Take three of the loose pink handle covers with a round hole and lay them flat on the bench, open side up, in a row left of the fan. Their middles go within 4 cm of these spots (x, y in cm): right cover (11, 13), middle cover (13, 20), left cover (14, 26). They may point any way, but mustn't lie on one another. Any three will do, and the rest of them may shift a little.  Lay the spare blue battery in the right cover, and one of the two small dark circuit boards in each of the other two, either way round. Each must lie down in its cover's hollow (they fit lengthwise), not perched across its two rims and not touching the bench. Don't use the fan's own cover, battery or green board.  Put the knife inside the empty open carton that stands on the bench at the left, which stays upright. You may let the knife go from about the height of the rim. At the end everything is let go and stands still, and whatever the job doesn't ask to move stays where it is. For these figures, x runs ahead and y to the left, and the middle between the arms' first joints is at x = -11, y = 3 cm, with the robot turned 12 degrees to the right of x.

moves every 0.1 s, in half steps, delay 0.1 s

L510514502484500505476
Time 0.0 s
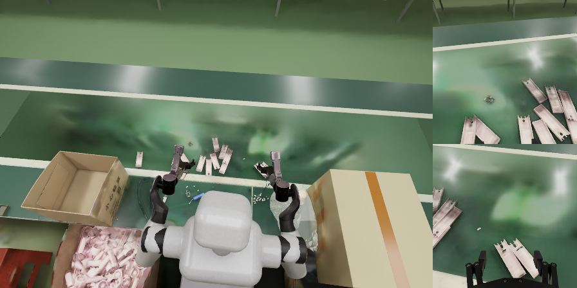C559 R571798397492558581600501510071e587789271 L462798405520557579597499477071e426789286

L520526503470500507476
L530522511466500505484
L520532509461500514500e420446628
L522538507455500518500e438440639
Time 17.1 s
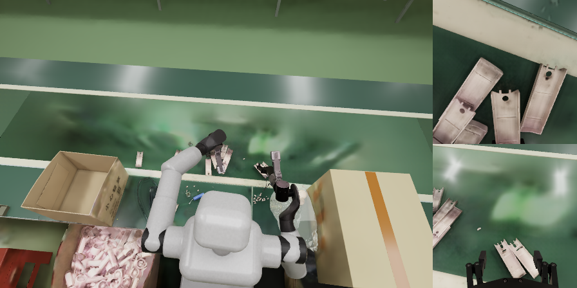C559 R571798397492558581600501510071e587789271 L497828430494598518404499471033e459733359

L500484506
hold
hold
L495482488500504500490
L489468478500508500490
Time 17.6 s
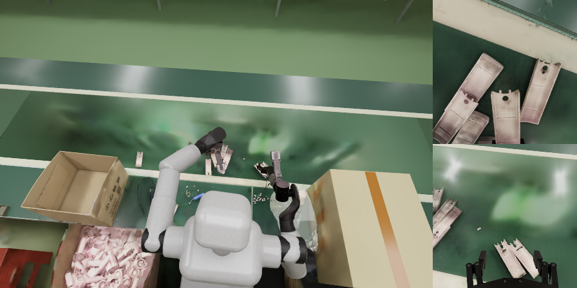C559 R571798397492558581600501510071e587789271 L497826429494598519404499472033e455729360

L480468461500510498490
L474476445498512498490
L474484447498512500490
L474490449498512500490
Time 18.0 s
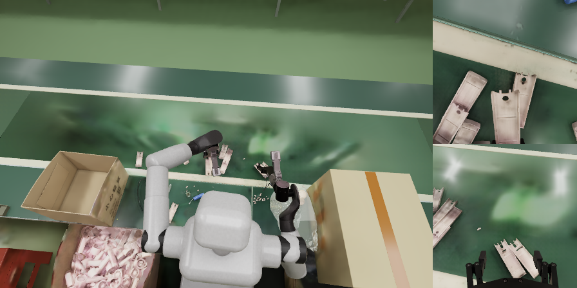C559 R571798397492558581600501510071e587789271 L493821420496598518402500480033e442721360

L473494439498512500490
L467496435498512500490
L482496461500508500490e458494490
L480498461500508500490e457498488
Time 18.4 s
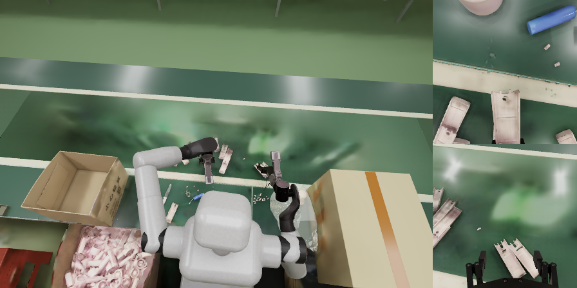C559 R571798397492558581600501510071e587789271 L487820409497598517401499487033e431717357

L477502443498512498490
L471502433496512498490
L482500463498506500490
L482500461500508500490
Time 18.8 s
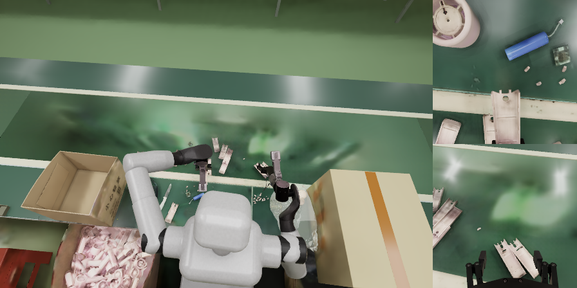C559 R571798397492558581600501510071e587789271 L483820398499599515400500494033e423716354

L474500447500512500490
L467502433498512500490
L482500461498508500490
L482502459498508500490
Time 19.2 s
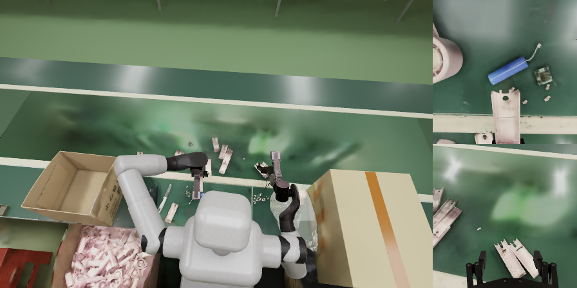C559 R571798397492558581600501510071e587789271 L479821388500599515400499502033e416714351

L476502447500512500490
L469504431498512500490
L482500459498506498490e467508479
L482500461498508498490e467512477
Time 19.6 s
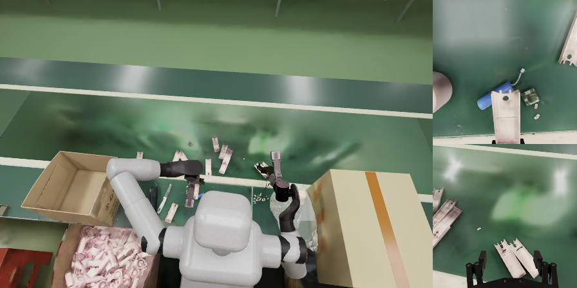C559 R571798397492558581600501510071e587789271 L474821378501599514400500509033e409714346

L476504445498512500490
L471506427496512500490
L482502457498506500490
L482504459498508500490
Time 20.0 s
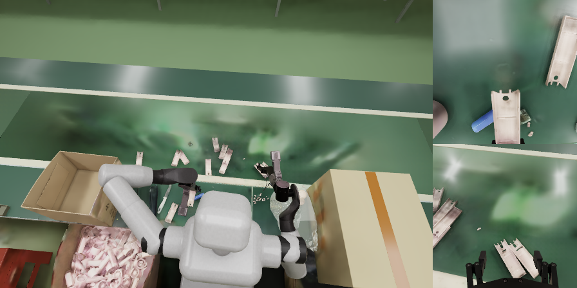C559 R571798397492558581600501510071e587789271 L470822367502599513401500516033e402715341

L476508447498512500490e462522464
L471510431496512500490e454528454
L482508457498506500490
L484514457498508500490
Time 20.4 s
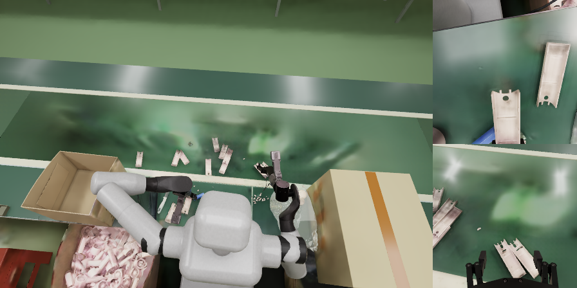C559 R571798397492558581600501510071e587789271 L465823357503599512403500523033e395718334

L476524447498512500490
L473528435494512500490e468530457
L482534453496508500490e479536469
L489544466496504500490
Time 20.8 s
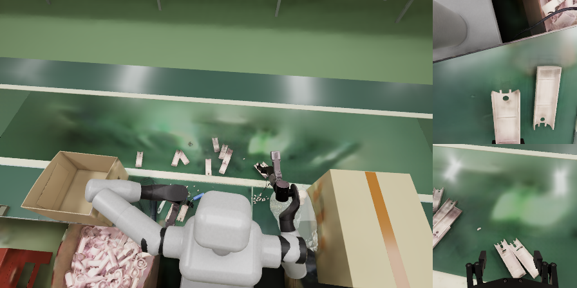C559 R571798397492558581600501510071e587789271 L461828348503599511405499531033e392722329

L495538480
L496528492
L498518500e498520496
L498514500e496520492
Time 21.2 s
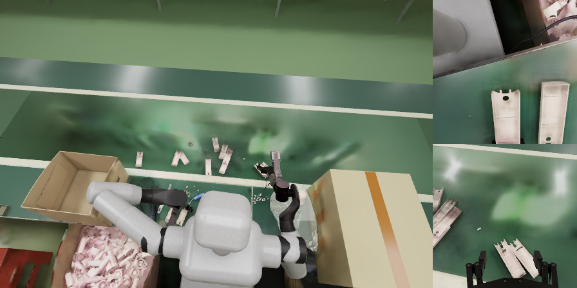C559 R571798397492558581600501510071e587789271 L460834346503599510405500532033e391725329

L498508498500500500514
L498506498500500500512
L498504498500500500508
hold
